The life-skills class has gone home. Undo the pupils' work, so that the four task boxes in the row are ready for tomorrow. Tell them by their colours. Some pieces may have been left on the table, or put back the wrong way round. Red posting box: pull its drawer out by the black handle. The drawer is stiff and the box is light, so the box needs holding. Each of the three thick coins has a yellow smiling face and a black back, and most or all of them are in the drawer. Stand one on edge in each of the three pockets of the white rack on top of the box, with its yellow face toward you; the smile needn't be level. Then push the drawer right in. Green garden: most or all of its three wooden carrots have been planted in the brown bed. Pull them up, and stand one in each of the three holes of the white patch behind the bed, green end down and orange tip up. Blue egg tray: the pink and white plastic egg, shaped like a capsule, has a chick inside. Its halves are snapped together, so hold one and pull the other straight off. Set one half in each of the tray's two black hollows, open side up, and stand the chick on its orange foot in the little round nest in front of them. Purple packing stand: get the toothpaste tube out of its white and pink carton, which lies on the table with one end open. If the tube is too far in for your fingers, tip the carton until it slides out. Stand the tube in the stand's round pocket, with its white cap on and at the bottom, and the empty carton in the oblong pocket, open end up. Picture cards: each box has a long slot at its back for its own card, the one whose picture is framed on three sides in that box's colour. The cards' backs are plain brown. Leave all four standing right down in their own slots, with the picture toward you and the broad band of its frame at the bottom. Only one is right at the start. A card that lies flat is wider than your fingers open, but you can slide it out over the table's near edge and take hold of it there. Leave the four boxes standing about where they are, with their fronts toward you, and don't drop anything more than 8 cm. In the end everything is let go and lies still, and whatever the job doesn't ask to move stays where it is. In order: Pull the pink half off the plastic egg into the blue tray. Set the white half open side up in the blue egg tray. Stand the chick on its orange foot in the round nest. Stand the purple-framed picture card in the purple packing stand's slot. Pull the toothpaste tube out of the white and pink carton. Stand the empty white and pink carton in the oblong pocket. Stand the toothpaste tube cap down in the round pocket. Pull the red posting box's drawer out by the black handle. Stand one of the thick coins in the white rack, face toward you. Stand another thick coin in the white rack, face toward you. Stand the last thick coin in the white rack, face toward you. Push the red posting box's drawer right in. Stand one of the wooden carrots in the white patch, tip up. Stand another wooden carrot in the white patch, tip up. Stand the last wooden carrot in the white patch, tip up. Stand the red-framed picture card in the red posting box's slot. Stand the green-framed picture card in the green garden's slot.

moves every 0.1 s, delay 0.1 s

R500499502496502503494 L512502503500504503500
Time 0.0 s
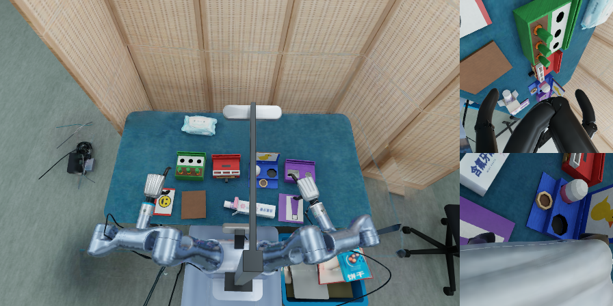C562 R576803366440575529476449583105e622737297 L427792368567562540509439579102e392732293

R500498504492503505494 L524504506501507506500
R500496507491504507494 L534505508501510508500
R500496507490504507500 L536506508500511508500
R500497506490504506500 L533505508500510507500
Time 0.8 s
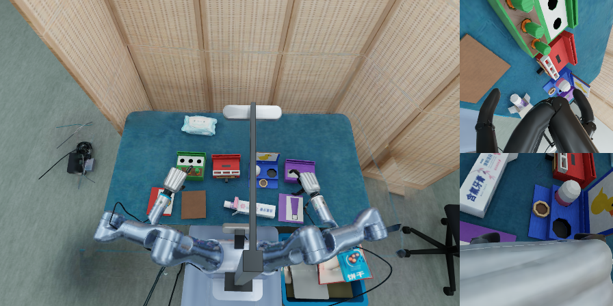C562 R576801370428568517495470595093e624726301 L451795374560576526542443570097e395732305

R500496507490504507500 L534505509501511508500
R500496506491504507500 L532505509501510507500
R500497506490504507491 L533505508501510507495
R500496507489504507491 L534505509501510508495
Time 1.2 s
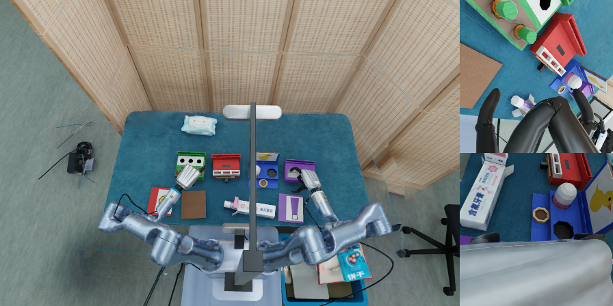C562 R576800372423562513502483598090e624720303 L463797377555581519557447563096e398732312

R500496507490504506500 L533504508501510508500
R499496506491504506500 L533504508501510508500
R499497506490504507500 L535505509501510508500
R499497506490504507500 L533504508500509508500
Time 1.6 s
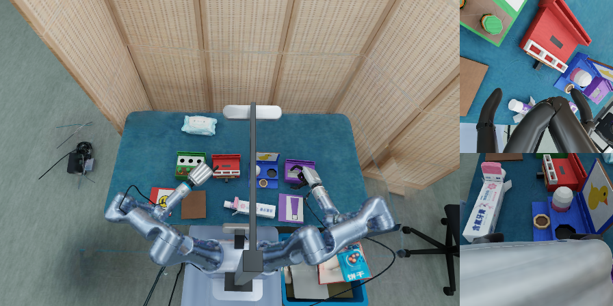C562 R576798375417554509510500599083e623712307 L478799381546588513573455551092e404730321

R500496506491504506492 L532505508500510508495
R499496506490504506492 L534505509501511508495
R500497506491503506500 L533505509501510508500
R499497504493502505500 L533505508501510508500
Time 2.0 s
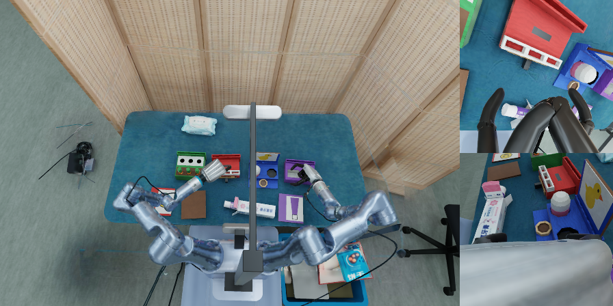C562 R576797377412548507515513598075e622706309 L490801384538592509583462541086e410728329

R501498503495502503500 L534505509501510509500
R500498504496502503500 L532504509501509508500
R500499502497501502500 L533504508501510508495
L534505508501510509495
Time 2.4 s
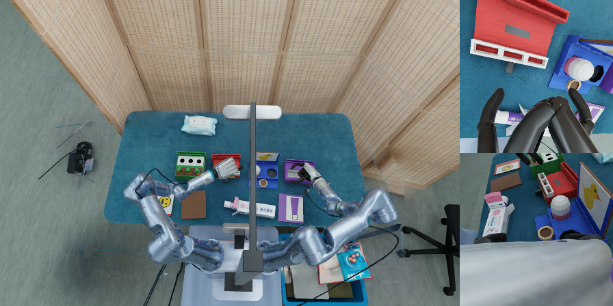C562 R576796378410543506517521596075e621703310 L503803388527596506592472529084e420725337

L533504508501510508500
L533505508501510508500
L533506509502511510500
L532506507502510509500
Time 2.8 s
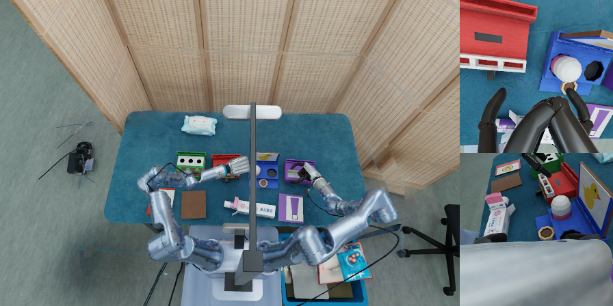C562 R576796378410543506517522596075e621703310 L517805391516599503597483515080e432722343

L529507508502509508496
L525509506501508507500
L521508506502508507500
L516507504502506506500
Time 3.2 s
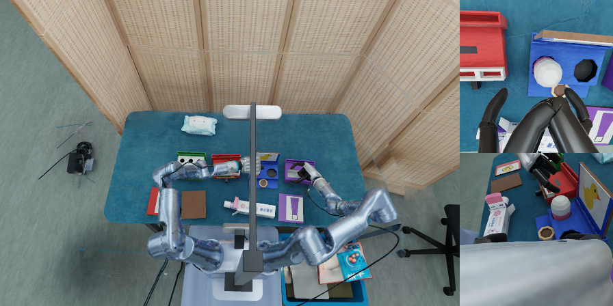C562 R576796378410543506517522596075e621703310 L528807394507600503600493503076e446720347

L511505503502505504500
L507507501500503502500
L504509501
L503509500
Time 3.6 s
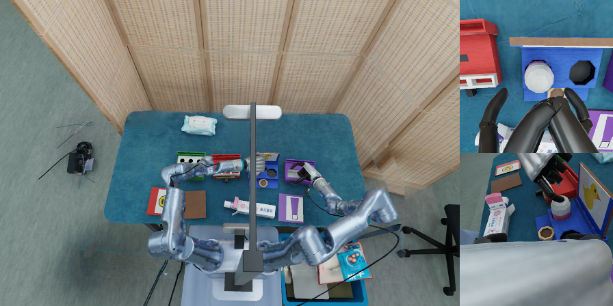C562 R576796378410543506517522596075e621703310 L532810395503600504600497498076e454721347

L502508500
L502507500500501501500
L502507500
L502507500
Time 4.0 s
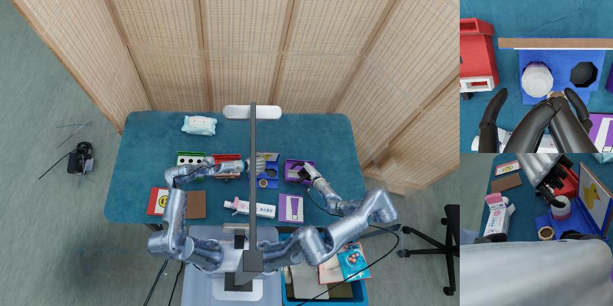C562 R576796378410543506517522596075e621703310 L533813396502600504600498497076e456724347

L501504500
L500502499
hold
hold
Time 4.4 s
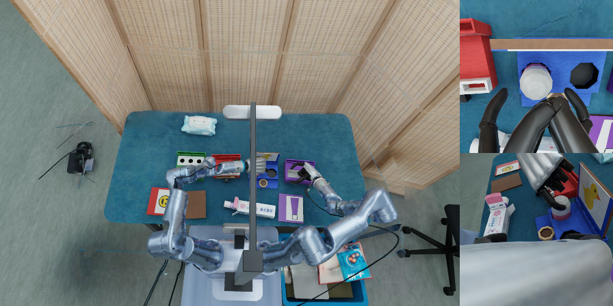C562 R576796378410543506517522596075e621703310 L534814396502600504600498497076e457726346

L500509500499500501500
L500517501497500502500
L500519501
L501516501
L501509499
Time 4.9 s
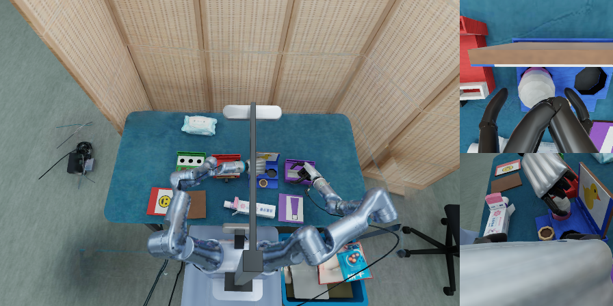C562 R576796378410543506517522596075e621703310 L534821396500600502600500497076e460730345

L500504499
L500500500500500500466
L500500500500501500466
L500501499500501500491
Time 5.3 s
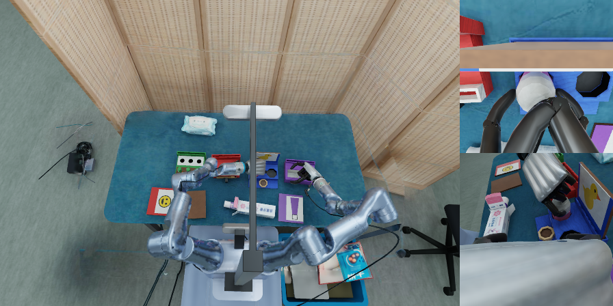C562 R576796378410543506517522596075e621703310 L534822396500600502600500497050e461732344

L500500500500500500495
L500500500499500500495
L500500500500500500495
R491498500 L500490500501500500505
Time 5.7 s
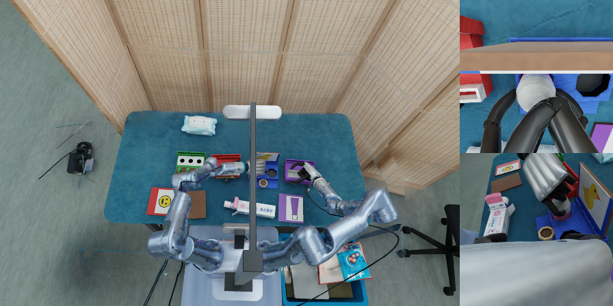C562 R576796378410543506517522596075e620703311 L534822396500600502600500496049e461730345

R481495501 L500479499
R470492500 L502468499498500498500
R466491500 L505463497497501497500
R473493500 L505471497498501497500
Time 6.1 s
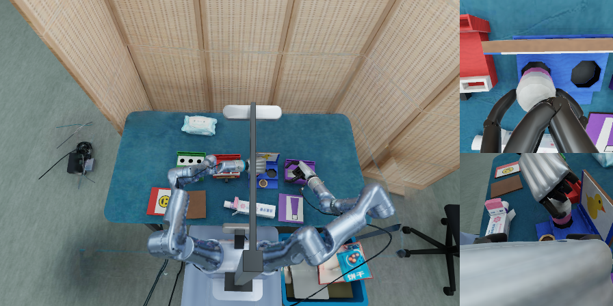C562 R568794378410544506517521596075e618702314 L534813395501600500600499496049e459724346

R475499500 L509476490494502493500
R474503499 L513479482490504490500
R475503498 L511482485494504492500
R485505499 L509485488495503493500
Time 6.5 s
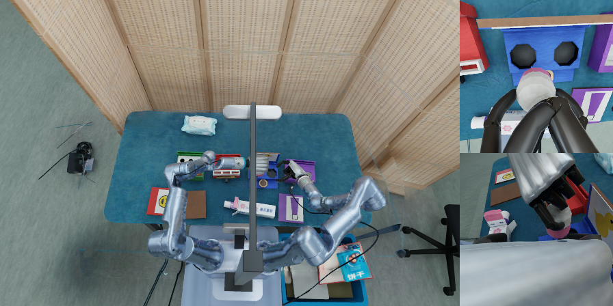C562 R556793379410543506517522596075e614704321 L538803389511599489599488492049e457718347

R491507500 L509486488494503493500
R493506499 L508487490495503494500
R495505500 L506490491496502495500
R496505500 L504493493497502496500
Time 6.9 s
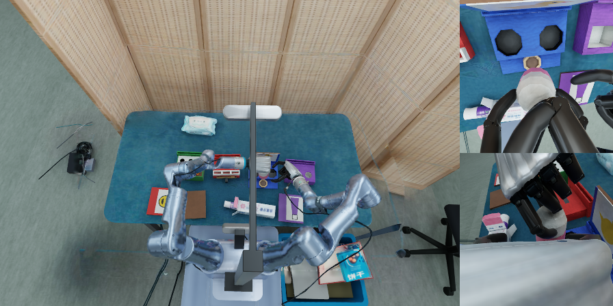C562 R553795379410543506517522596075e612706323 L541799385518597482597480491049e457718347

R498503499 L504494494497501497500
L504494495497501497500
L504494495497501497500
L503494496498501497500
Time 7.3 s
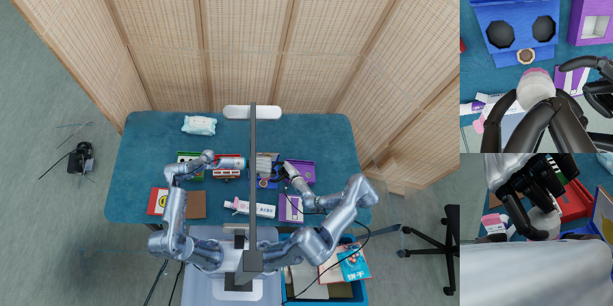C562 R552796379410543506517522596074e612707324 L542797382522595477596475490049e456718347

L503494496498501498500
L503495497498501498500
L503496499
L501498500
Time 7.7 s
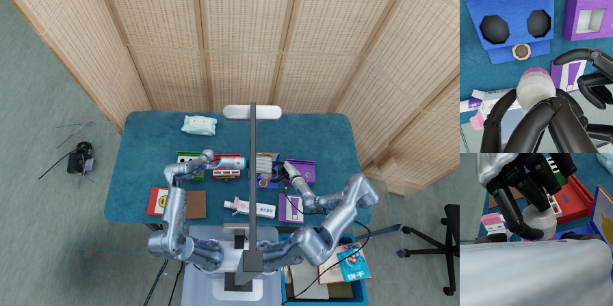C562 R552796379410543506517522596074e612707324 L543795381524594474596473490049e456719347

hold
hold
R494507500
R487513500
R485514501
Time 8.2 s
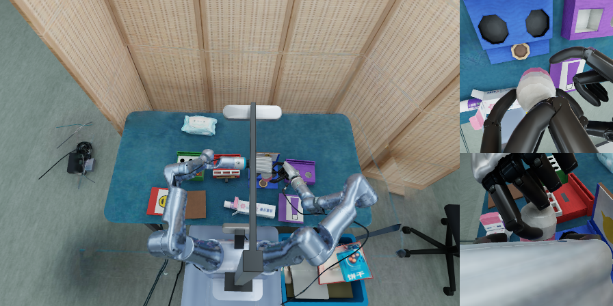C562 R550799378410543506517522596074e611710325 L544795381524594474595472489049e456719347

R487512502
R493507502
R497502500
R501499501500500499466
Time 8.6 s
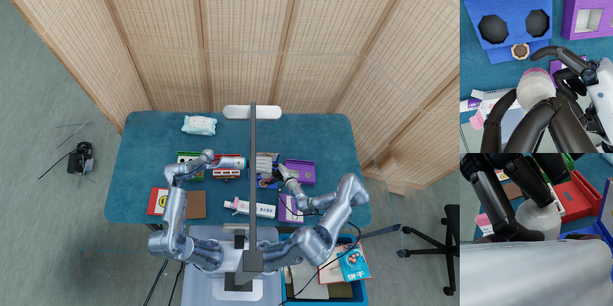C562 R546802379410543506517522596074e609715328 L544795381524593474595472489049e456719347

R500499501500500500466
R500499501500500500491
R500499501500500500494
R500499501500500500494
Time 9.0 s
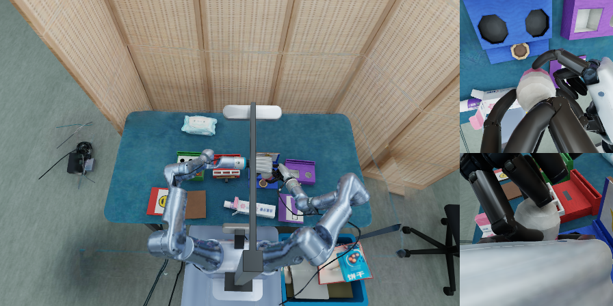C562 R547802379410544506517523596049e608714328 L544795381524593474595472489049e456718347

R499499501500500500494
R499499501500500500504 L499497501
L498493502
L498490502
R502502499 L499489503
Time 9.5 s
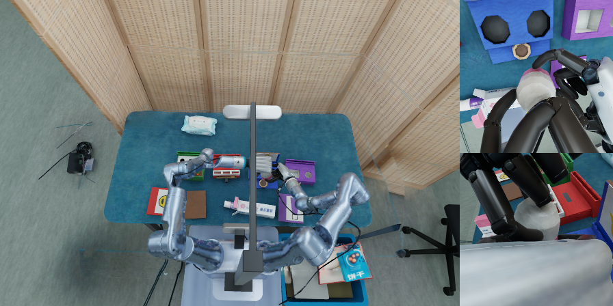C562 R546801379410543506517522596049e608714328 L543793381524594474596473489049e456717347

R503503499 L499484504
L497484503
L497486503
L498493501
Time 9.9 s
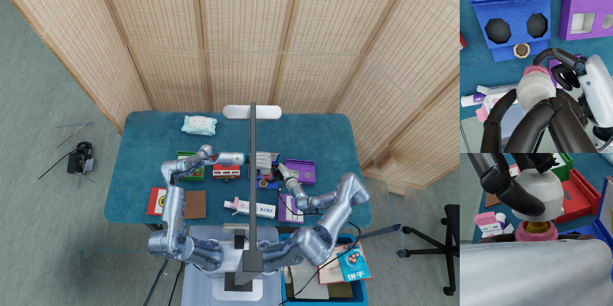C562 R547802379410544506517523596049e608714328 L542787383525593474595472490049e455713348

L498494501
L498494500
L499493501
L499493501
